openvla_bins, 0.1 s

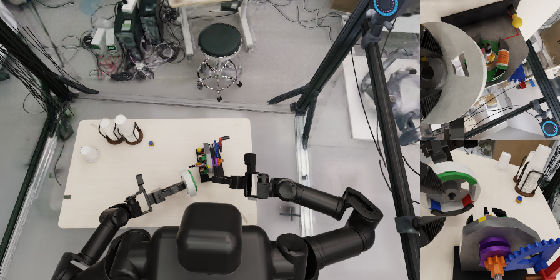R 29 174 1120, -77 -2 63, 63 9 77, 29. L -131 215 1176, 90 -34 29, 29 -6 -96, 42. Camera 1288, -1 -38 -93

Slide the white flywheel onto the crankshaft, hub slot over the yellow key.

124 124 133 134 138 119 78 127 127 128 137 116 127 0
